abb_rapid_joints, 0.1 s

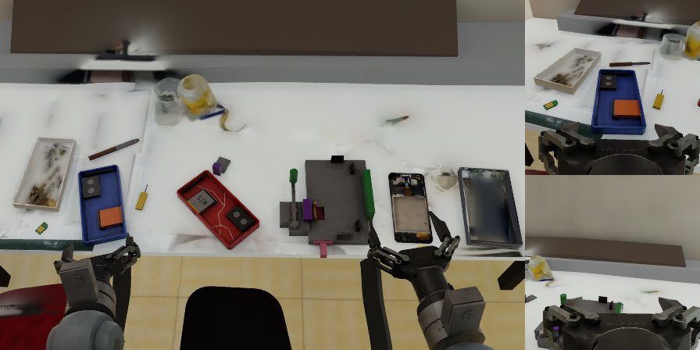R joints -73 80 32 114 8 -23 -7, 549 -212 167, 96 16 -24, 16 -99 1, 103. L joints 64 -78 -30 -100 -23 35 -19, 568 329 32, 82 20 -53, 24 -97 0, 103. Camera 113 15 965, 54 0 -84, 1 -100 0
T_ROB_R: MoveAbsJ [-73.1,80.5,32.2,114.5,7.5,-23.5,-7.4], vmax, fine, tool0;
T_ROB_R: g_MoveTo 103.2;
T_ROB_L: MoveAbsJ [64.2,-78.1,-30.2,-99.8,-22.7,34.6,-19.5], vmax, fine, tool0;
T_ROB_L: g_MoveTo 103.2;

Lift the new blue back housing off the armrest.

T_ROB_L: MoveAbsJ [62.1,-77.9,-29.4,-95.9,-22.3,32.7,-19.0], vmax, fine, tool0;
